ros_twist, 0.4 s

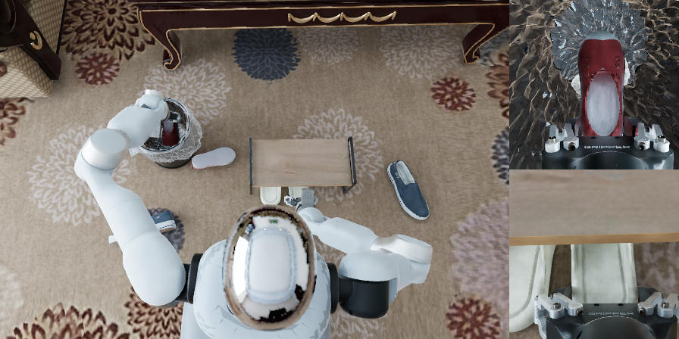R 363 -171 17, 50 1 -86, 1 -100 0, 91. L 642 368 148, 33 1 -94, 11 99 5, 61. Camera -4 26 1546, 30 0 -96, 2 -100 1

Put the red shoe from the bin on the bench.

right_twist: {linear: {x: -0.050, y: 0.000, z: 0.088}, angular: {x: 0.00, y: 0.00, z: 0.00}}
right_gripper: {position: 0.091}
left_twist: {linear: {x: -0.058, y: 0.009, z: 0.089}, angular: {x: 0.00, y: 0.01, z: 0.00}}
left_gripper: {position: 0.020}
